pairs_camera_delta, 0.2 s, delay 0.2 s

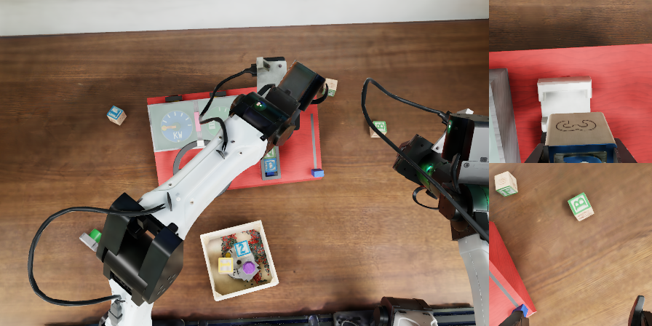R 304 -13 719, 4 -28 96, 88 46 10, 50. L 50 -113 812, -2 -28 96, 100 -9 -1, 30. Camera 895, 1 -36 -93

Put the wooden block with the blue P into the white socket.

R: position x=+0 y=+0 z=+0 rotation rx=-0.1 ry=+0.0 rz=+0.0 grip=-1 | L: position x=-6 y=+0 z=+9 rotation rx=+0.0 ry=-1.4 rz=-0.7 grip=-30
